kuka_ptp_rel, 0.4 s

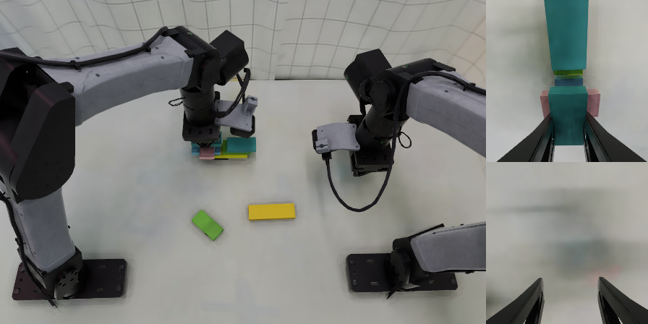R joints 18 81 51 -60 0 -72, 210 -241 81, 0 0 -100, 100 0 0, 54. L joints -43 112 85 -62 0 49, 271 61 77, 1 -1 -100, -100 3 -1, 30. Camera -89 2 716, 43 -2 -90, -2 -100 1

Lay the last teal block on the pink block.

R: GRIP(54.9)
L: PTP_REL {A1 0.06, A2 0.17, A3 -0.37, A4 0.57, A5 0.00, A6 0.13}
L: GRIP(0.0)
